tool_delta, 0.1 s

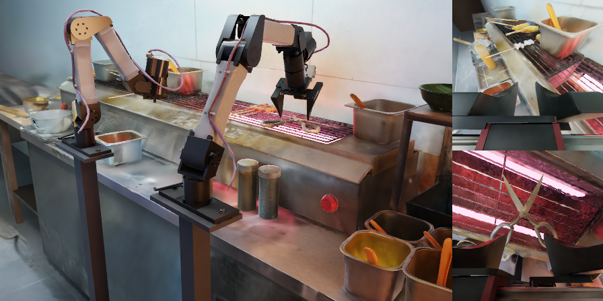R 214 320 1324, 19 91 37, 89 0 -46, 86. L -276 317 1651, -22 7 97, 98 1 22, 40. Camera 575, 0 32 95, 100 0 0

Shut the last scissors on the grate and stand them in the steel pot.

R500500500500500500501 L500500500500500500501
